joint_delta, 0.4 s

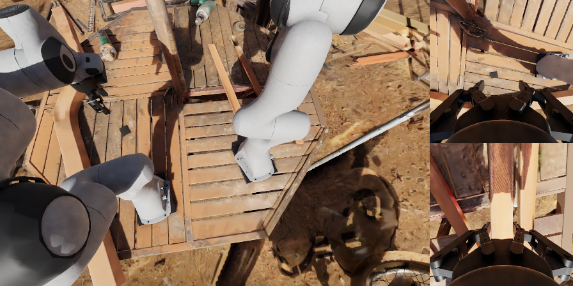R joints -26 14 -20 -147 18 161 -81, 301 -606 54, 3 0 -100, -43 -90 -1, 53. L joints 0 -40 -1 -155 0 113 45, 324 269 307, -3 0 -100, -100 0 3, 85. Camera -181 1 864, 33 -12 -94, -35 -94 0

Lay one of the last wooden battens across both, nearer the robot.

R521493477502460481541460
